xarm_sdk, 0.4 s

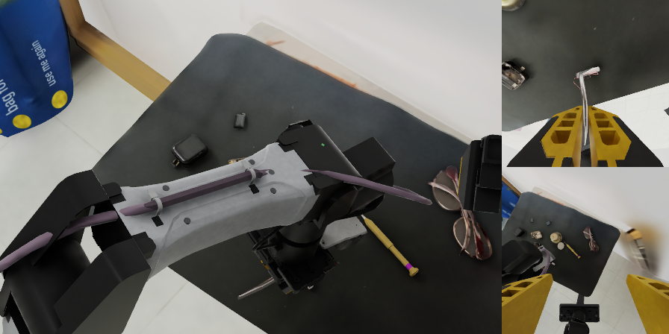R 277 -274 310, 47 -1 -88, 0 -100 1, 94. L 246 -52 66, -8 8 -99, -75 -66 0, 5. Camera -20 -50 819, 48 7 -88, 14 -99 0
right.set_servo_cartesian([276.6, -273.9, 309.8, 179.1, -28.1, 0.7])
right.set_gripper_position(850)
left.set_servo_cartesian([246.1, -52.3, 65.8, 179.7, 6.6, -48.7])
left.set_gripper_position(44)

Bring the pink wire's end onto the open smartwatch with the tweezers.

right.set_servo_cartesian([276.7, -273.9, 309.9, 179.1, -28.1, 0.7])
left.set_servo_cartesian([284.1, -19.3, 38.3, 179.6, 10.8, -50.0])
left.set_gripper_position(0)
